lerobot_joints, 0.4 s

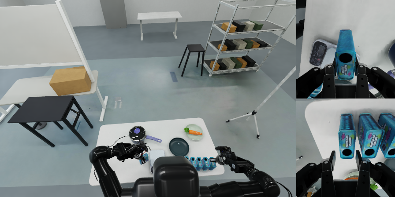R joints 86 -83 -35 97 -70 34 -7, 272 -471 127, 26 -1 -96, 5 100 0, 44. L joints -94 34 24 -103 79 -39 5, 318 126 140, 12 -25 -96, 89 45 0, 36. Camera -77 63 1296, 69 0 -73, -3 -100 -3
{"right_j1.pos": 86.3, "right_j2.pos": -83.4, "right_j3.pos": -35.2, "right_j4.pos": 97.3, "right_j5.pos": -70.0, "right_j6.pos": 34.1, "right_j7.pos": -6.6, "right_grip.pos": 50, "left_j1.pos": -93.6, "left_j2.pos": 33.6, "left_j3.pos": 24.3, "left_j4.pos": -102.5, "left_j5.pos": 78.8, "left_j6.pos": -38.8, "left_j7.pos": 5.2, "left_grip.pos": 41}

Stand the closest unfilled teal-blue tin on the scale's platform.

{"right_j1.pos": 87.2, "right_j2.pos": -84.1, "right_j3.pos": -34.7, "right_j4.pos": 97.8, "right_j5.pos": -70.0, "right_j6.pos": 34.9, "right_j7.pos": -6.9, "right_grip.pos": 49, "left_j1.pos": -96.0, "left_j2.pos": 10.6, "left_j3.pos": 23.7, "left_j4.pos": -81.4, "left_j5.pos": 96.5, "left_j6.pos": -37.1, "left_j7.pos": -20.4, "left_grip.pos": 0}
